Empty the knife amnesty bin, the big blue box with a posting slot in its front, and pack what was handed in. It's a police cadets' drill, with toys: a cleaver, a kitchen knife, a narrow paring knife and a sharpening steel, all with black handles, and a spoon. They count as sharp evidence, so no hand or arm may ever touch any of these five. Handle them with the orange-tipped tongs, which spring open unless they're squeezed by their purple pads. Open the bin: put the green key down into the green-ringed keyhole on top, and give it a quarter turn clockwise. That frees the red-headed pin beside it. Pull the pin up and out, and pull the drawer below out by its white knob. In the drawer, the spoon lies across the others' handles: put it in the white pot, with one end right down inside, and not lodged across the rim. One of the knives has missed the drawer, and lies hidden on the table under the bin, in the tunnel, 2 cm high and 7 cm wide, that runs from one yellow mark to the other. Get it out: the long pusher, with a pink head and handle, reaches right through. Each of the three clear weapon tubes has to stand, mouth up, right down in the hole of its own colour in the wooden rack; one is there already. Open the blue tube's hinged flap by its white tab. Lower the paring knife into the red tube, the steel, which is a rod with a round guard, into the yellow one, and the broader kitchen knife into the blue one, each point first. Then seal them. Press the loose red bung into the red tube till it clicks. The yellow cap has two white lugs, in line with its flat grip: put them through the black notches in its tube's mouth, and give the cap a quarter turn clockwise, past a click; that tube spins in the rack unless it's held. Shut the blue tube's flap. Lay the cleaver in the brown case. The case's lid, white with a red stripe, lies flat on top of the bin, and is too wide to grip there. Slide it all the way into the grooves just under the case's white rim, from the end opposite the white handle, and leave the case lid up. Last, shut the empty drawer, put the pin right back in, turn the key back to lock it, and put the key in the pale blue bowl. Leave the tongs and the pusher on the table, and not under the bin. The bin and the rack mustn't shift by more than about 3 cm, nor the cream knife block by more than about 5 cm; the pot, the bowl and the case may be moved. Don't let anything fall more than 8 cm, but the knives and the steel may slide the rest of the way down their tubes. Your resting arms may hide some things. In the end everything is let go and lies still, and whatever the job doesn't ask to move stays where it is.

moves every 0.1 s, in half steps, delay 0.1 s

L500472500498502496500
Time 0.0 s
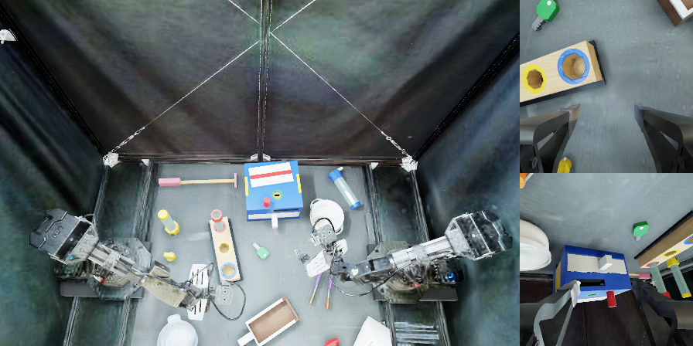C563 R538775323452567556417485446061 L465787292530593522502476597061

L501446502497506493500
L498400505490512485500
L499368512485514478500
L495348522483514473500
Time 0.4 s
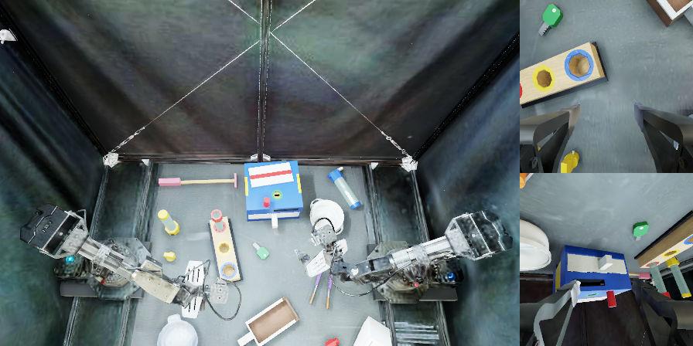C563 R538775323452567556417485446061 L463778292534592518508478597061

L489342534481514469500
L478348546478516468500
L468356555477516466500
L465380561478514468500
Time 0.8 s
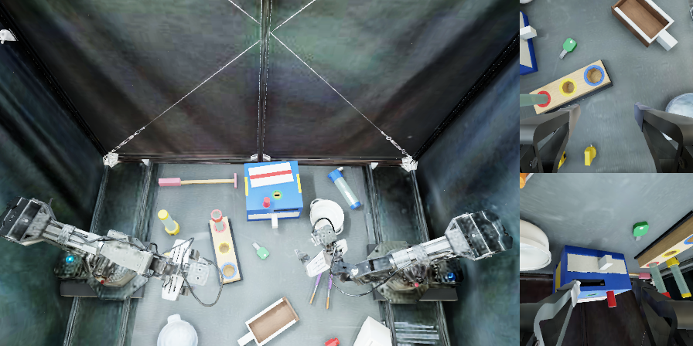C563 R538775323452567556417485446061 L459754299549587503517487598061

L464400559480514472500
L467424556482512475500
L469436550482510475500
L470450550483510477500
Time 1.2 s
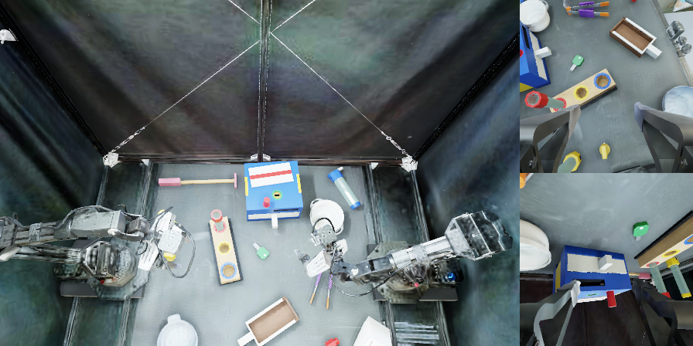C563 R538775323452567556417485446061 L451739309561578488527494596061

L469460550483510479500
L467472551483510479500
L466480554481510478500
L459494559480512476500
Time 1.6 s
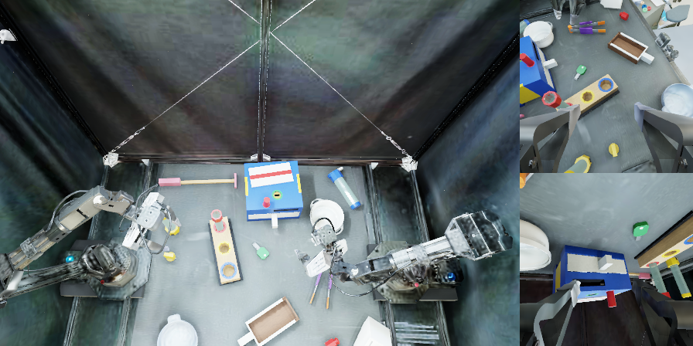C563 R538775323452567556417485446061 L446734318568570479534496594061

L455504568477514475500
L448522578474516473500
L442538583472520469500
L442564583471522467500
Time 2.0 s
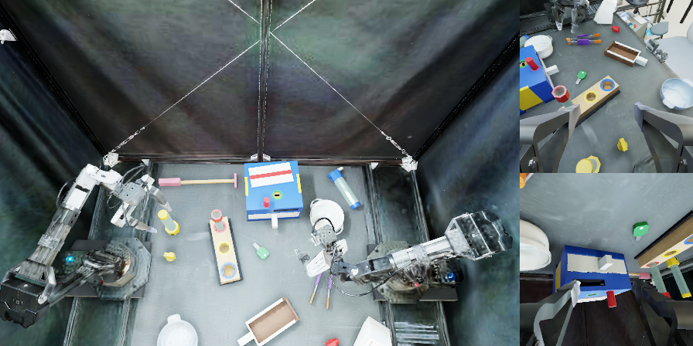C563 R538775323452567556417485446061 L436736331574556463544500590061

L441584581473522466500
L449606569474520468500
L453620560475518470500
L463622544478516473500
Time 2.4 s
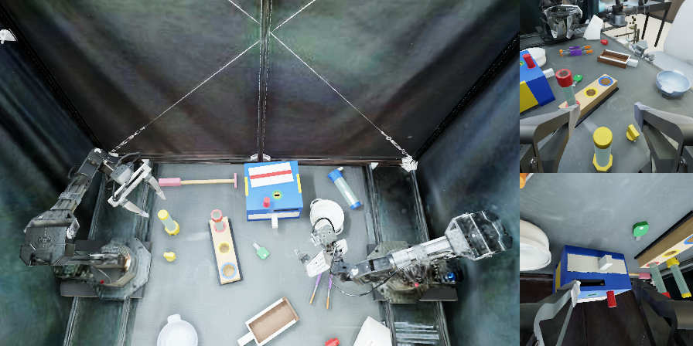C563 R538775323452567556417485446061 L426753346577535446557502582061

L472622535482514475500
L481622525483514479500
L484624523486512480500
L488610517490510483500
